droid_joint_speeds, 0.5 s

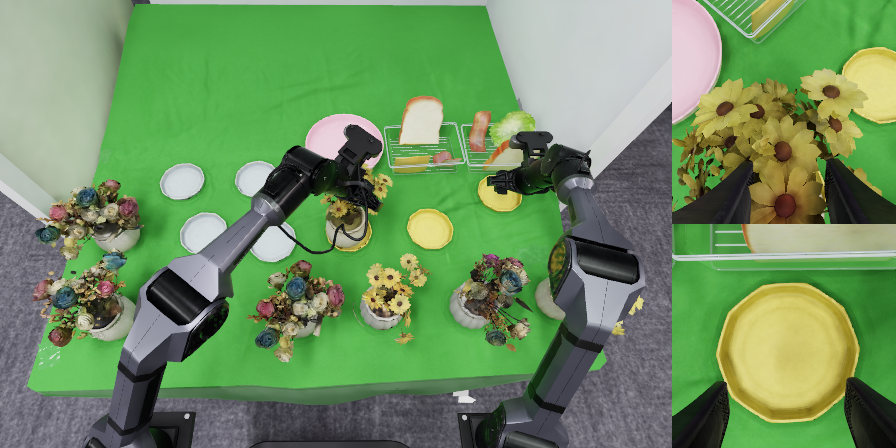R joints -17 129 -102 7 44 -21, 517 -445 77, 40 -1 -92, -2 -100 0, 61. L joints -37 131 -124 -7 52 8, 458 -80 182, 41 -42 -81, -71 -70 1, 36. Camera 12 -13 855, 47 -2 -88, -3 -100 1

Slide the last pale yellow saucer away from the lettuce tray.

[0.00, 0.00, 0.00, 0.00, 0.00, 0.00, 0.40, 0.00, 0.00, 0.07, 0.01, -0.07, -0.01, 1.00]
